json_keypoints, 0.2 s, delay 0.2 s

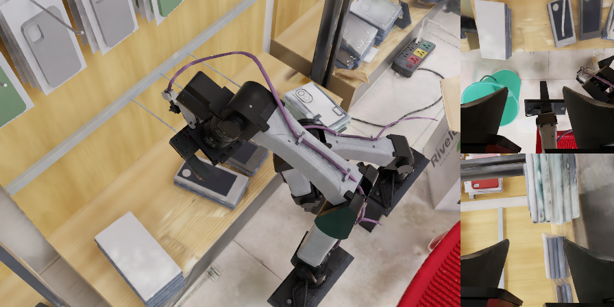R 237 -188 70, 54 -84 -5, 4 9 -100, 87. L 271 235 439, 46 1 -89, 0 -100 -1, 87. Camera -104 596 1274, 36 -40 -84, -75 -67 0
{"right": {"points": [172.7, -87.1, 76.1, 235.2, -192.6, 122.8, 239.0, -183.6, 16.7]}, "left": {"points": [215.8, 234.0, 545.5, 270.6, 181.5, 438.2, 271.0, 288.5, 439.4]}}

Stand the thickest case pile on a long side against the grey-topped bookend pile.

{"right": {"points": [173.6, -81.8, 57.4, 242.4, -182.6, 106.2, 240.7, -178.7, -0.7]}, "left": {"points": [215.8, 234.0, 545.6, 270.6, 181.5, 438.4, 271.1, 288.4, 439.5]}}
